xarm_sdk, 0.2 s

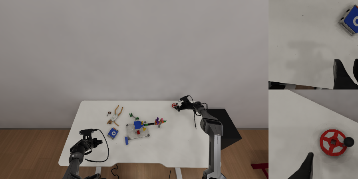R 603 -328 59, 55 33 -77, 52 -86 0, 85. L 223 360 186, 41 0 -91, 15 -99 7, 20. Camera -49 76 1019, 67 2 -75, 1 -100 -2
right.set_servo_cartesian([602.6, -328.4, 59.0, -180.0, -39.9, 31.1])
right.set_gripper_position(725)
left.set_servo_cartesian([222.7, 360.1, 185.7, 175.6, -23.9, 10.4])
left.set_gripper_position(167)

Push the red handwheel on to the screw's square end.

right.set_servo_cartesian([604.5, -324.5, 53.7, -180.0, -39.7, 31.8])
right.set_gripper_position(734)
left.set_servo_cartesian([222.8, 360.0, 185.8, 175.6, -23.9, 10.4])
